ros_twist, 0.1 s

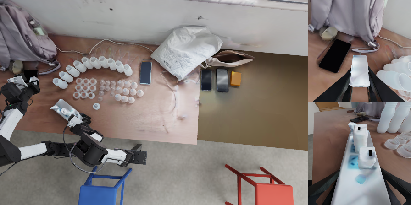R 198 137 23, 45 76 -46, 86 -52 -1, 81. L 388 379 122, 74 20 -64, 38 -91 16, 28. Camera 170 -366 1115, 16 2 -99, 10 -100 0

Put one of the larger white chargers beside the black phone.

right_twist: {linear: {x: 0.000, y: 0.000, z: 0.000}, angular: {x: 0.00, y: 0.00, z: 0.00}}
right_gripper: {position: 0.059}
left_twist: {linear: {x: 0.069, y: 0.064, z: -0.065}, angular: {x: 0.36, y: -0.54, z: -0.27}}
left_gripper: {position: 0.000}
